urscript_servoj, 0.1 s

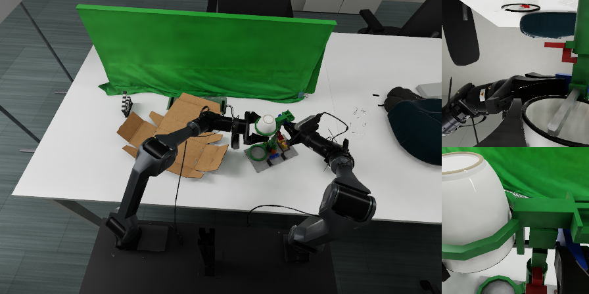R joints -19 89 -48 -88 -51 57, 400 -259 201, 75 56 -36, 60 -80 1, 12. L joints -33 132 -103 -97 58 -64, 378 -169 194, -2 -99 -11, 100 -2 0, 76. Camera -167 -20 934, 52 2 -85, 7 -100 2
servoj([-0.3397, 1.5582, -0.8295, -1.5330, -0.8889, 0.9980]) # right
rq_move(225) # right
servoj([-0.5807, 2.3103, -1.7918, -1.7009, 1.0158, -1.1249]) # left
rq_move(60) # left

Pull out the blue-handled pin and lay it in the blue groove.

servoj([-0.3571, 1.5554, -0.8319, -1.5276, -0.8733, 1.0033]) # right
rq_move(232) # right
servoj([-0.5634, 2.3131, -1.7960, -1.6956, 1.0365, -1.1183]) # left
rq_move(164) # left
